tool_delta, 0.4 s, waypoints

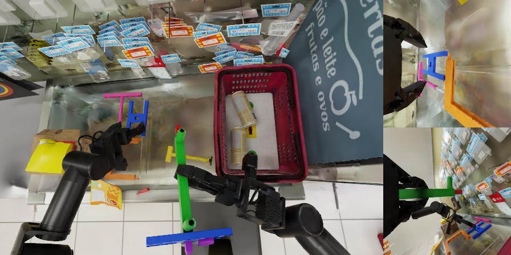R -99 523 5, -92 -18 34, -30 89 -34, 29. L -384 832 236, 3 77 63, -100 2 2, 103. Camera 882, -13 96 24, 99 13 0

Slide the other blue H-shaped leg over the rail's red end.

R500500500500500500471 L498501561499498504501
